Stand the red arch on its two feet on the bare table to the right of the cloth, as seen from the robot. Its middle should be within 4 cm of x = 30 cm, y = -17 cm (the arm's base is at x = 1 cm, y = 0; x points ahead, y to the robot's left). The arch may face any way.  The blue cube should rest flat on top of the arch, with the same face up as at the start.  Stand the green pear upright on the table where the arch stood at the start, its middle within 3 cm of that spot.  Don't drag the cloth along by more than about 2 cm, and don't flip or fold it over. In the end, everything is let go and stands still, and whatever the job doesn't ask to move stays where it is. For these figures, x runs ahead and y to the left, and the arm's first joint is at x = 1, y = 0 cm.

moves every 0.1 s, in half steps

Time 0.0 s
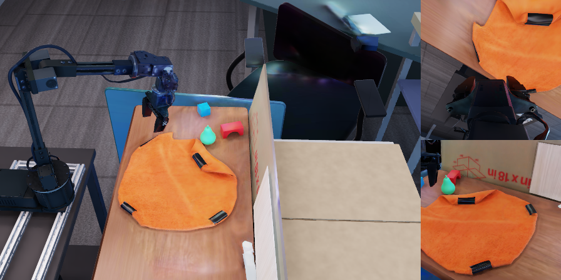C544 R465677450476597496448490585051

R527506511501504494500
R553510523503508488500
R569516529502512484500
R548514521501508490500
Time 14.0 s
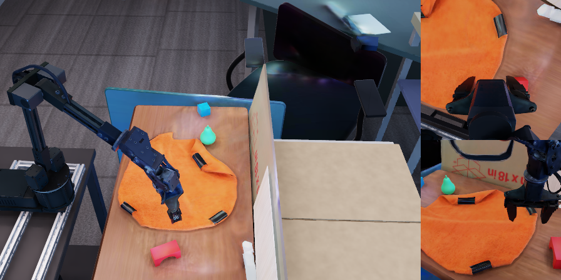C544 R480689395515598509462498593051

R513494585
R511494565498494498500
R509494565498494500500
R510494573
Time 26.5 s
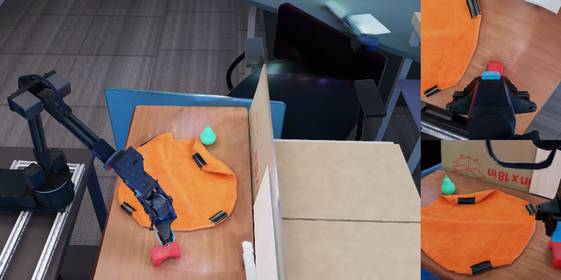C544 R477690377514599506461500592028

R504502483
R504502483
R504502485
R507496491
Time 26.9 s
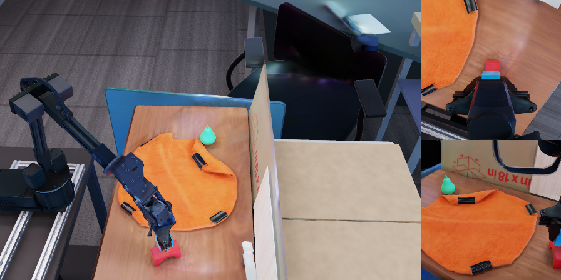C544 R477691375514599507461499592028

R505496493
R507496493
R508494495
R508494495
R506494495
R504494498
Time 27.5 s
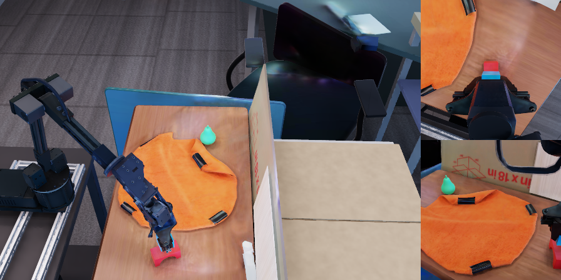C544 R477691374515599506461500592028

hold
hold
hold
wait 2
R498510500
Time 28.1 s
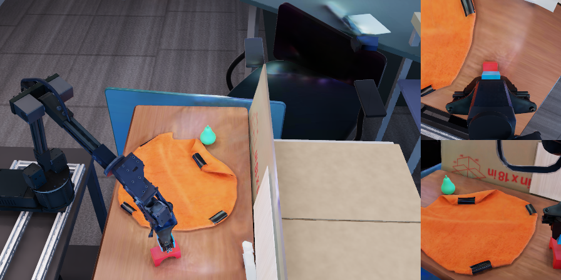C544 R478690374515599506461500592028

R496518500
R494520501
R494518501
R492520503
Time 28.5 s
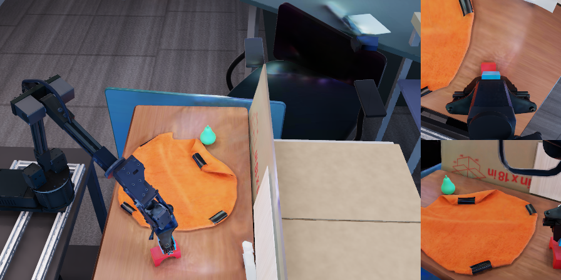C544 R478692374516599506460501592028

R490522503
R490522503
R492516503
R494510503
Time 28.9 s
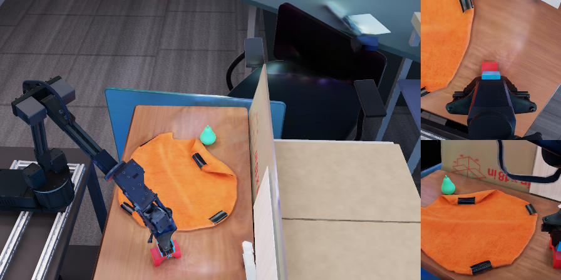C544 R477694374516599506460501592028

R496506502
R494506505
R494506505
R496506502
R496504502
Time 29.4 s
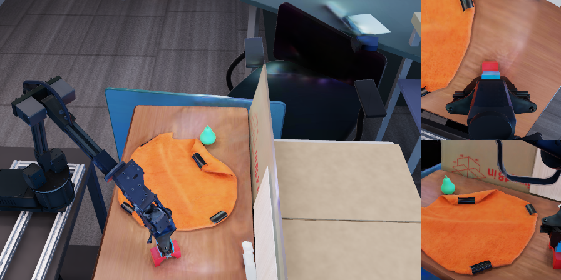C544 R477695374516599506460500592028

hold
hold
hold
hold
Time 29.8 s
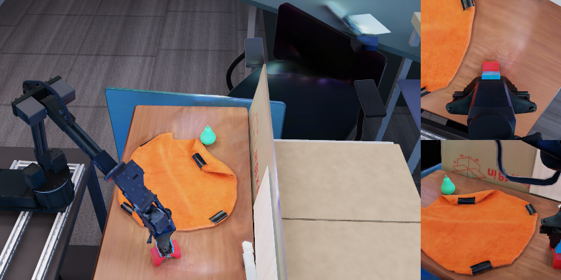C544 R477695374515599506460500592028

R500500500500502500525
R500498498500502500525
R500500500500500500518
hold
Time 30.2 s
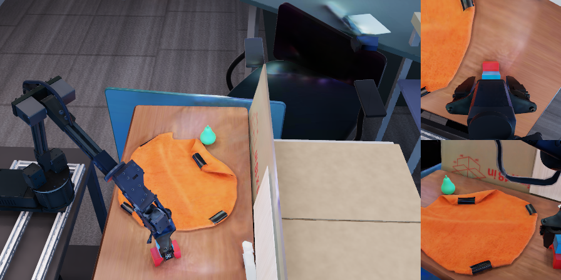C544 R477695374515599506460500592051

hold
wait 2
R502462500
R500426500
R505432526502496498500
